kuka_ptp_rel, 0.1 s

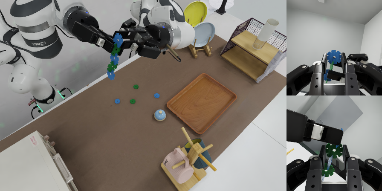R joints 49 -29 -19 -117 -105 149 51, 562 -203 637, 100 6 6, 0 -72 70, 32. L joints -42 23 -3 -68 -125 126 99, 567 -181 656, 6 -88 46, -98 4 22, 32. Camera 877 -376 957, -42 36 -83, 65 76 -1

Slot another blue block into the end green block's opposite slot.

R: PTP_REL {A1 -0.21, A2 0.03, A3 0.04, A4 0.07, A5 0.19, A6 0.34, A7 -2.19}
R: GRIP(0.0)
L: PTP_REL {A1 -0.10, A2 -0.31, A3 -0.10, A4 -0.38, A5 -0.36, A6 0.62, A7 0.46}
L: GRIP(0.2)
